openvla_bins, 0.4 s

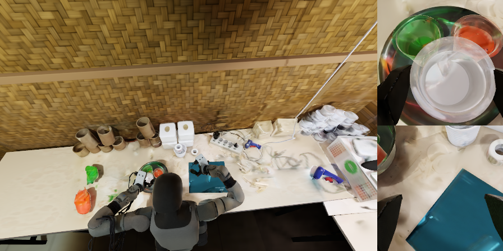R 46 262 974, -55 7 83, 75 -39 54, 82. L -258 335 970, 24 -15 96, 95 24 -20, 73. Camera 1088, -1 -62 -79

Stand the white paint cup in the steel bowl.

116 127 132 127 122 130 255 128 137 139 128 128 128 163
